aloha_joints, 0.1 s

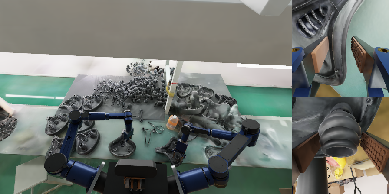R joints -18 26 -117 -60 -72 -94, 164 -314 68, -56 17 -81, -51 -84 18, 58. L joints 1 71 -81 82 -78 51, 309 122 66, -10 6 -99, 80 -58 -12, 35. Camera -78 -25 1224, 62 1 -79, 4 -100 3
[0.016, 1.238, -1.421, 1.429, -1.356, 0.891, 0.46, -0.322, 0.449, -2.049, -1.047, -1.257, -1.637, 0.77]

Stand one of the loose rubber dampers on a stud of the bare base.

[-0.026, 1.222, -1.427, 1.389, -1.374, 0.897, 0.48, -0.272, 0.428, -2.045, -1.010, -1.296, -1.641, 0.78]
